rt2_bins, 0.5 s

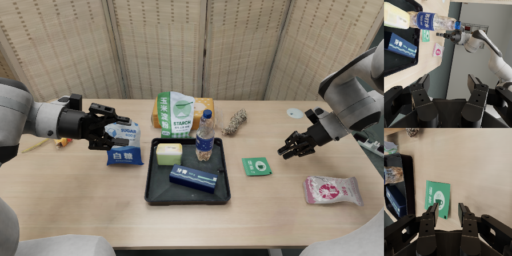R 513 -307 60, -8 69 -72, 10 -72 -69, 32. L 378 215 260, 9 -97 -23, 16 -21 96, 60. Camera -73 26 722, 72 1 -69, 5 -100 3

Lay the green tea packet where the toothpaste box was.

0 128 127 146 112 126 128 76 128 127 126 128 128 127 74
